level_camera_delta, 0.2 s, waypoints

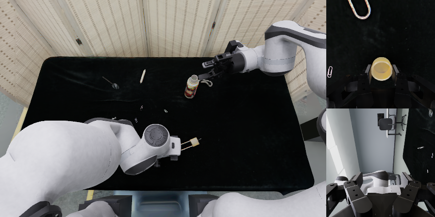R 154 573 404, -96 0 -29, 0 100 -1, 70. L -29 821 129, -2 100 0, -3 0 -100, 36. Camera 852, -1 92 40, 100 1 0

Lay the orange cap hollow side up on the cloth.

R500500500500500500501 L506504503500498498464
